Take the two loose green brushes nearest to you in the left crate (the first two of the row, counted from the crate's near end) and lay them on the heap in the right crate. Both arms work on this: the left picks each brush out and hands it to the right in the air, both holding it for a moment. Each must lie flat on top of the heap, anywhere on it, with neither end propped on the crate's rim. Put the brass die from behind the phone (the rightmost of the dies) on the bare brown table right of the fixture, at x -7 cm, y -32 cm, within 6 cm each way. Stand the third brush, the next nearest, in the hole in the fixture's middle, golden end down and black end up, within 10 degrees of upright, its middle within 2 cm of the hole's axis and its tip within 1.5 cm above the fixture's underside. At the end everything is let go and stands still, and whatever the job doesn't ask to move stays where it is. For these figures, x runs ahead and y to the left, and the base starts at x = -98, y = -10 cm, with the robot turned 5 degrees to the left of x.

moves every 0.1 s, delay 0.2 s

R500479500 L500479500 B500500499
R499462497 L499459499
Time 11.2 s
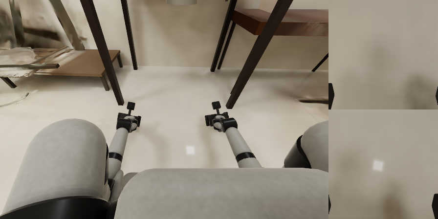C545 R582655386511566574598479504089e574601269 L443655385486566573597523498089e453600268

R501449500 L499446502
R504453497 L496447500
R503454497 L495449499
R501451498 L496447501e496496506
R501449500 L497447501e497495510
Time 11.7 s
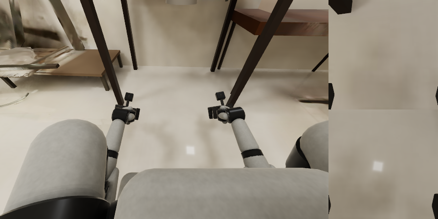C545 R582632385511567574598480504089e577599269 L444633384486567573597523497089e450599268

R501450500 L497446502
R501451500 L498446502
R500451500 L498445502
R500450500 L499445501
R500449500 L499445501
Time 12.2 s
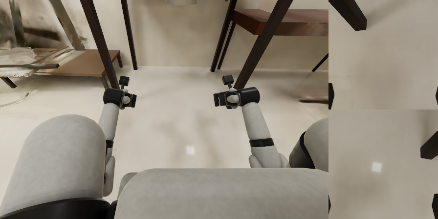C545 R583606385511567574598479504089e581595274 L443607384486567573597523498089e447595274

R500449500 L499445501
R500449500 L498445501
R500449500 L498445501
R504448499 L494444500
R508450500501498498500 L491446501503501502500
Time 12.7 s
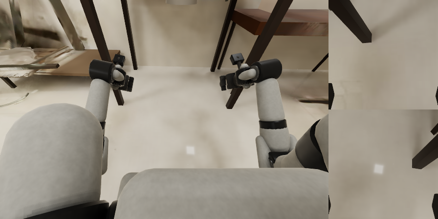C545 R581580385508566575598481505089e585585283 L445581384489567574598521496089e442585282

R504468498498501499500 L494465499499498502500
R504466499500500499500 L494462500501499502500
R501477497497502500500 L496473498497497501500
R502468499499499500500 L497465499500500501500
R500477497496501500500 L498473499499499501500
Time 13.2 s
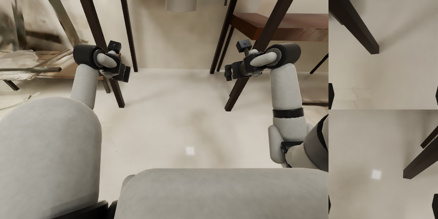C546 R584571387510564576598480504089e590578288 L445572388489565576597523494089e437578288

R500488497496502500500 L498483498497496501500
R500476497497502500500 L497471499500498501500
R499482497497501500500 L500478498498498500500
R500469498 L498464500500500501500
R500477498 L497471499499498501500
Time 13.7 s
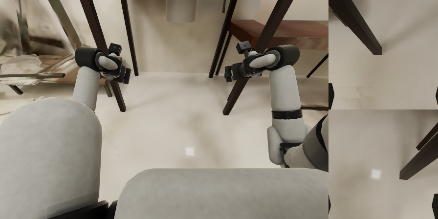C546 R584572380509564576598480506089e591579281 L444574378487565574597523497089e439579278

R500468497 L497463499500500501500
R501476497 L497472499499498501500
R501469498499499499500 L496464500500499501500
R501476498497501499500 L497471499499497501500
R502469499499499500500 L496463499501500501500
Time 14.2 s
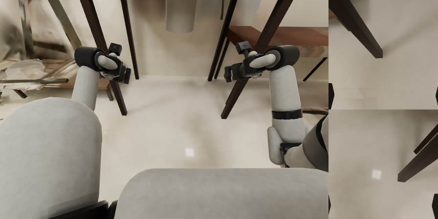C545 R586575384510565576598480504089e592581285 L446576384489565575597523495089e439581285

R500476498497501500500 L497471498498498501500
R501468498499499500500 L496463499500500501500
R500476497498501500500 L499472499498498500500
R501467498499499500500 L496463500501499501500
R501475498497501499500 L497471499499497501500
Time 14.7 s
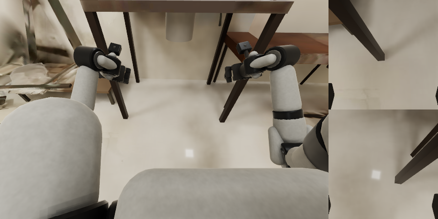C546 R586574383508565576598480506089e594580284 L446575381488565575597522496089e441580282

R503468499499500499500 L496464499500500501500
R502475498498502499500 L498472498498497501500
R501467498499499500500 L496463499501499501500
R501476498497501500500 L497471498498497501500
R502468498499500499500 L497462499500500501500
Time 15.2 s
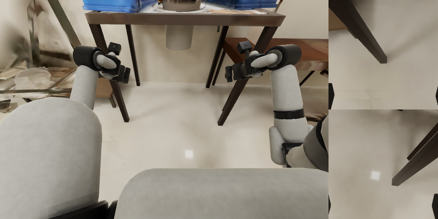C546 R585572382508565576598481507089e593578283 L445573380488565575597522496089e439578280

R501475498498502499500 L497471498498497502500
R501468499499499500500 L496462500501499502500
R500475498497501500500 L498471498498497501500
R501468498499499500500 L499463499500500501500
R500476497497501500500 L498470498498497501500
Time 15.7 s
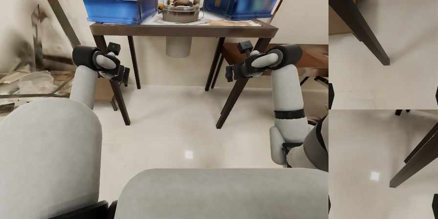C546 R581571383509565576598480505089e588578284 L440573383489565575597523495089e434578284

R502468498499500500500 L497462499501500501500
R501475498497502499500 L498470498498497501500
R502467498499500499500 L497462499501500501500
R501475497497502499500 L497471499500498501500
R499488497497501500500 L499482498498497501500
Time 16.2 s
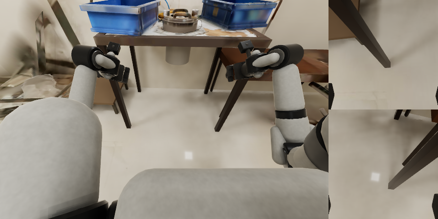C546 R587576388508565576598480507089e595583289 L445577384487565575597523497089e441583285

R501475497497501500500 L498472499499499501500
R499481497 L500476498498499500500
R499466499 L498462500501500501500
R500475499 L497471499499498501500
R500466499 L497464500501499501500
